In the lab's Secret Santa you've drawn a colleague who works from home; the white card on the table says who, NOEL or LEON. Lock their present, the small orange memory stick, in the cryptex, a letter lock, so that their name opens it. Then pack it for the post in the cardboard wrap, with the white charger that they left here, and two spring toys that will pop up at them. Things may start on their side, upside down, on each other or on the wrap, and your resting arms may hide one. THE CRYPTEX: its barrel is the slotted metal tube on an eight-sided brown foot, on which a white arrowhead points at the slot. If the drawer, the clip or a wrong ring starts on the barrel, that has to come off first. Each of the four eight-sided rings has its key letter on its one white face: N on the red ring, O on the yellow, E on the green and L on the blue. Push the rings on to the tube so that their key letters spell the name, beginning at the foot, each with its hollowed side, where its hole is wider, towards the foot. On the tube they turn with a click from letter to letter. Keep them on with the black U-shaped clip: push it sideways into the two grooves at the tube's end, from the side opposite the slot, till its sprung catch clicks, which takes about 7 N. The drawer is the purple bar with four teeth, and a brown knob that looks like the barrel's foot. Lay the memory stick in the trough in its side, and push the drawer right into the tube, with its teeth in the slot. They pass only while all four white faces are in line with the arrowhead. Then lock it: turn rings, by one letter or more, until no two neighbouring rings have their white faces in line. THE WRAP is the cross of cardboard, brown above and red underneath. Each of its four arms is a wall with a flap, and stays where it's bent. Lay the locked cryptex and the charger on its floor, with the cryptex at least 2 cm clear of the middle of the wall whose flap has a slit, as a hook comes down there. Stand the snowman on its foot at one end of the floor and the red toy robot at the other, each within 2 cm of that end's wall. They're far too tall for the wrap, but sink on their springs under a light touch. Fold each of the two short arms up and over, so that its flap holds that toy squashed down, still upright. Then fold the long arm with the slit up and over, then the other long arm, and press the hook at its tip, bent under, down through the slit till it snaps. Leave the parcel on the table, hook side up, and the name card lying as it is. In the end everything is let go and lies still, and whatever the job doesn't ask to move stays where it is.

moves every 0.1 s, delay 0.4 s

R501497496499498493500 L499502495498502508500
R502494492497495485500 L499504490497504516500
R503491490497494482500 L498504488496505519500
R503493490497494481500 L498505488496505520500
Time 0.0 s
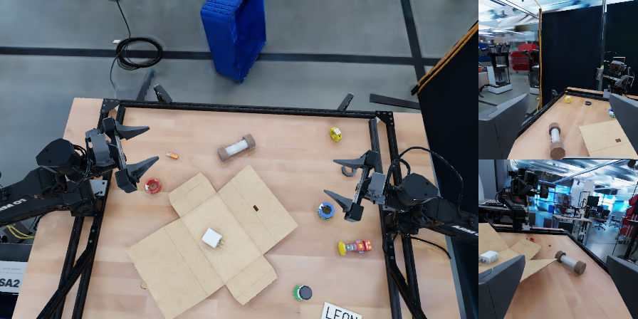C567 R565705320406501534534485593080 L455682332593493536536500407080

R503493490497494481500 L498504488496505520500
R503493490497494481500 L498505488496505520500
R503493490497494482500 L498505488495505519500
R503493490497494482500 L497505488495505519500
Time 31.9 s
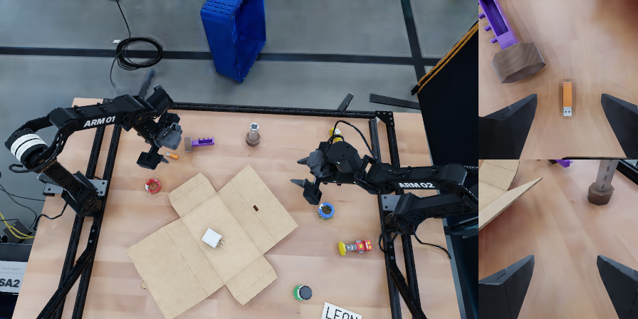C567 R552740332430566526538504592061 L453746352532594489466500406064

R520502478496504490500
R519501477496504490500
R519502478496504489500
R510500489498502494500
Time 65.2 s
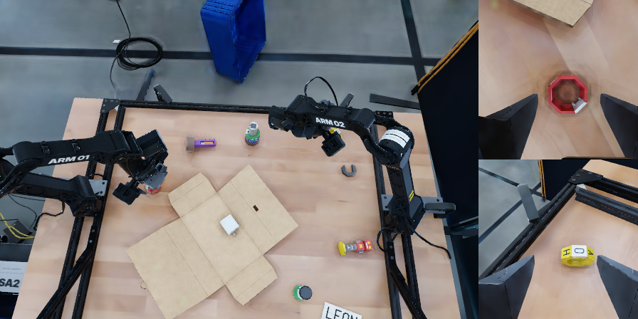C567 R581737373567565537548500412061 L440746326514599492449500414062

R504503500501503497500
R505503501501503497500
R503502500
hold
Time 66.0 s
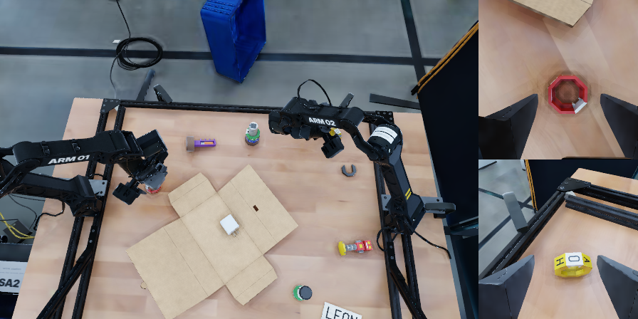C567 R584739373574559534542500409061 L440746326514599492449500414062

R506511498500496500500 L500517501
R507512498500496499500 L500518500499499500500
R505508498 L501513500
R503508499 L501506500
R500508500 L499502499
R500508500
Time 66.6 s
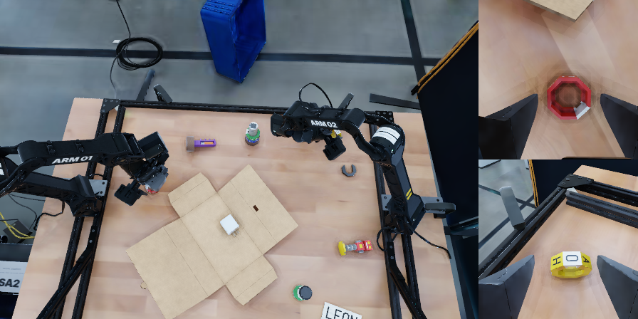C567 R586742372573558536545499411061 L440750326514599492449500414062

R500507499
R501506500
R500505500
R500505500
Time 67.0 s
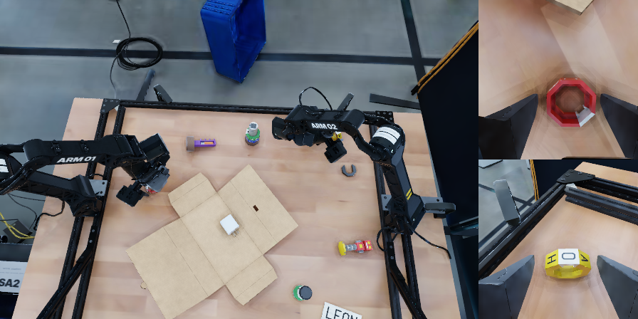C567 R587745372572558537546500411061 L440752326514599492449500414062

R500506499
R501504500
hold
hold
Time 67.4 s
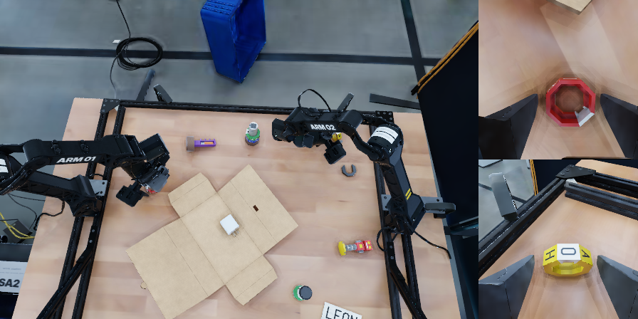C567 R587747372572558537546500411061 L440752326514599492449500414062

hold
hold
R500500500500499500460 L500500500500500500460
R500500500500499500460 L500500500500500500460
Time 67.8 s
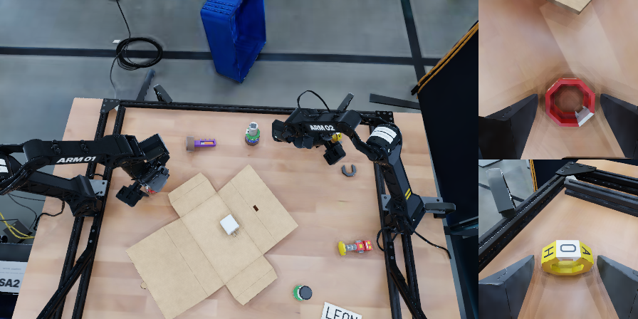C567 R587748372572558537546500411061 L440752326514599492449500414062

R499501500500500500460 L500500500500500500460
R500500500500500500460 L500500500500500500460
R500500500500500500460 L500500500500500500460
R500500500500500501460 L500500500500500500460
R499479500 L505484501499499497490
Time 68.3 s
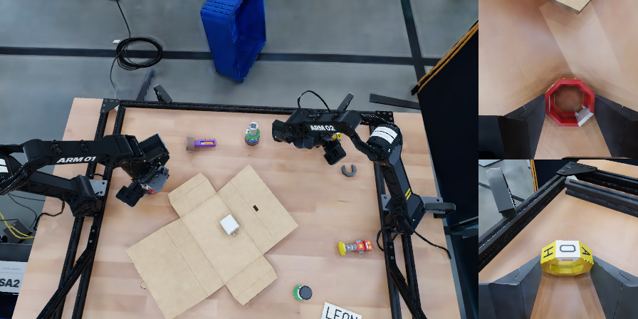C567 R587748372572558538546499411044 L440752326514599492449500414044

R501458499 L510468502498498494490
R500468499484486490490 L518468504496496488490
R500490500467472480490 L523477505494494484490
R500501500458465475490 L527480506493494482490
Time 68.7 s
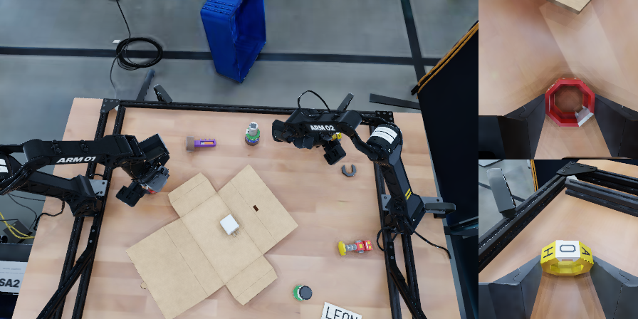C567 R587746372572559538546500411044 L441750326516598492450501414044

R500500500458466475490 L527480506493494482490
R500499500459466475490 L527480505493494483490
R500500500459466475490 L526480506493494483490
R500501500459466475490 L526479506493494482490
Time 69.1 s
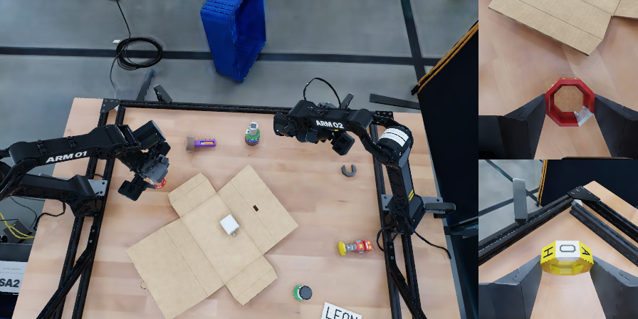C567 R587738372572559538566459437044 L449740328534593485457502410044

R500500501459466476490 L526480506493494482490
R500500501459466475490 L526480506493494483490
R500500500459466475490 L526480505493494483490
R500500500459466476490 L526480506493494483490
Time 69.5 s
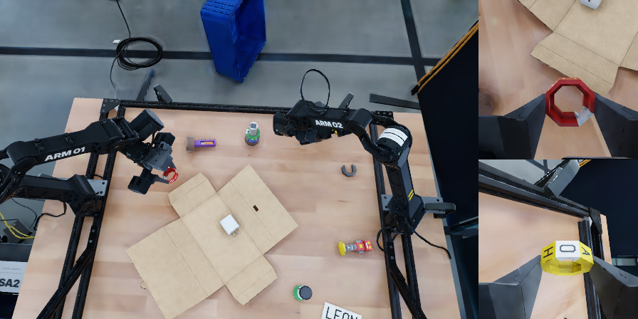C567 R587738372573558537560420507044 L459732330557580480465501406044

R500500500459466476490 L526480506493494483490
R501500500458466475490 L526480506493494483490
R500500500458466475490 L525480505492494483490
R500506497471484490490 L525480506492494482490
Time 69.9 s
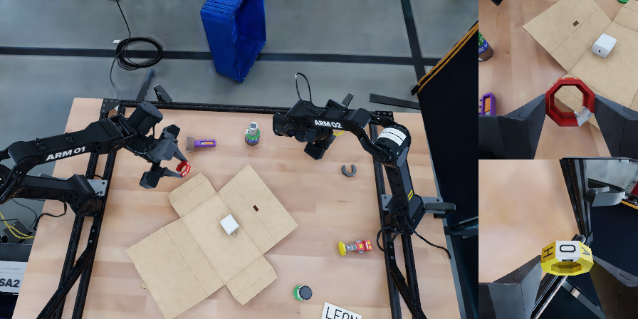C567 R587738372573557537517433572044 L470724332575562479474498403043

R499511493485502505490 L525480506493494482490
R499513492492513512490 L525479506493494483490
R499513492491513511490 L525479506493494483490
R499513492491512511490 L525480507493494483490
